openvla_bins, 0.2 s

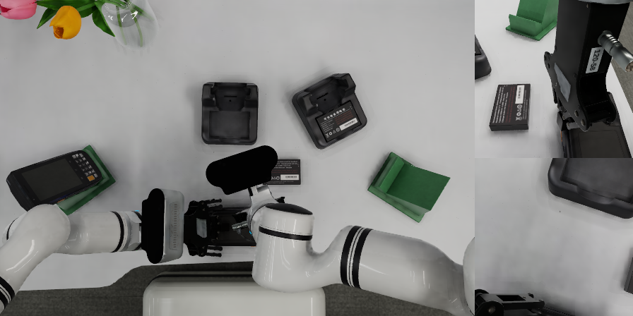R 36 91 839, -4 1 100, 94 -34 4, 0. L -26 119 832, 71 7 70, 0 99 -10, 0. Camera 878, 0 -10 -99

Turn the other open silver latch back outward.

127 128 129 128 126 111 0 128 128 128 128 128 128 0
